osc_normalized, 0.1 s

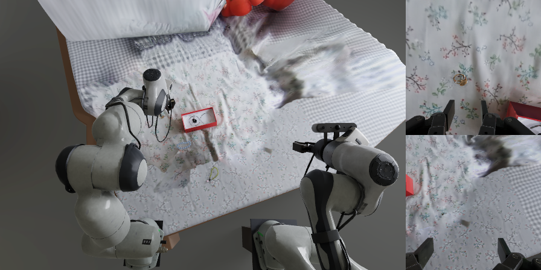R 346 -352 393, 47 0 -88, 4 -100 2, 88. L 596 246 105, 3 0 -100, 43 -90 1, 40. Camera 75 49 1190, 35 -1 -94, 2 -100 2

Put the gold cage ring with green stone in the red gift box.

[0.000, 0.000, 0.000, 0.000, 0.000, 0.000, -1.00, 0.005, 0.023, -0.008, 0.004, -0.002, 0.002, 0.09]
